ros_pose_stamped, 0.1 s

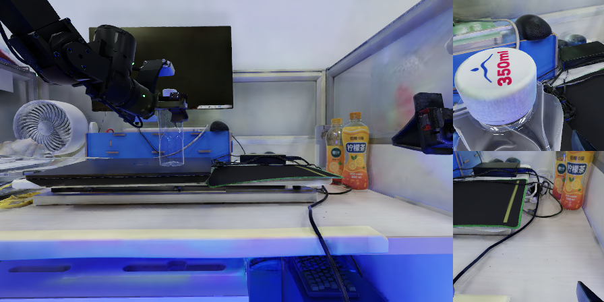R 242 -282 143, 97 7 -23, 7 -100 -3, 88. L 484 114 202, 92 -34 -22, -35 -93 -4, 84. Camera -35 -22 143, 100 1 -4, 1 -100 -1
right_pose: {position: {x: 0.2417, y: -0.2825, z: 0.1426}, orientation: {x: -0.784, y: -0.017, z: -0.620, w: 0.033}}
right_gripper: {position: 0.0878}
left_pose: {position: {x: 0.4835, y: 0.1142, z: 0.2024}, orientation: {x: 0.766, y: -0.154, z: 0.617, w: 0.095}}
left_gripper: {position: 0.0835}

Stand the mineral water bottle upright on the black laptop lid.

right_pose: {position: {x: 0.2418, y: -0.2825, z: 0.1427}, orientation: {x: -0.784, y: -0.017, z: -0.620, w: 0.033}}
left_pose: {position: {x: 0.4654, y: 0.1217, z: 0.2062}, orientation: {x: 0.767, y: -0.152, z: 0.616, w: 0.096}}
left_gripper: {position: 0.0839}
